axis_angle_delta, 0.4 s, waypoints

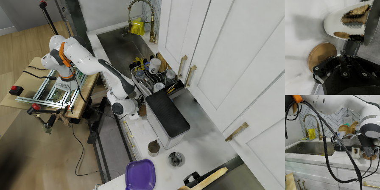R 677 -200 38, 28 62 -73, 27 68 68, 2. Camera 796 -838 1092, -10 55 -83, 98 18 -1

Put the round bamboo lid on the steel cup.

position: 1.3 0.7 -0.7; rotation: 0.09 -0.43 0.90 1.2; gripper: 0.1
